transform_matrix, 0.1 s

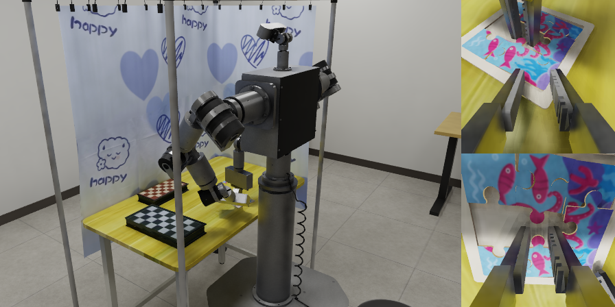R 258 -85 13, 0 0 -100, -99 17 0, 14. L 226 -34 18, 26 -75 -61, -94 -33 0, 20. Camera -761 1381 901, 55 -76 -34, -81 -59 0
right matrix: -0.169 -0.986 -0.004 0.258 -0.986 0.169 0.000 -0.085 0.000 0.004 -1.000 0.013; gripper: 0.014
left matrix: 0.203 -0.943 0.262 0.226 -0.574 -0.331 -0.749 -0.034 0.794 0.002 -0.609 0.018; gripper: 0.020

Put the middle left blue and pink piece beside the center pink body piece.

right gripper: 0.012
left matrix: 0.208 -0.942 0.262 0.226 -0.583 -0.334 -0.741 -0.032 0.786 0.001 -0.619 0.015
